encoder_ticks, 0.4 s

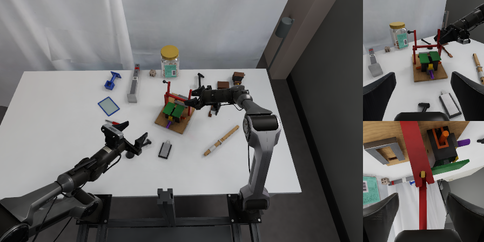R joints -14 123 -81 75 59 79, 452 -90 131, 25 84 -47, -88 40 25, 69. L joints -26 59 -13 2 -23 -3, 252 130 198, 80 -53 -29, -55 -83 2, 86. Camera -142 -38 951, 50 -1 -87, -1 -100 1
1894,3443,1132,2904,2724,2948,69,1756,2722,1897,2076,1781,2010,86

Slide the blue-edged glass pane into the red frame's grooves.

1893,3443,1131,2901,2728,2948,84,1780,2772,1830,2092,1844,1962,92
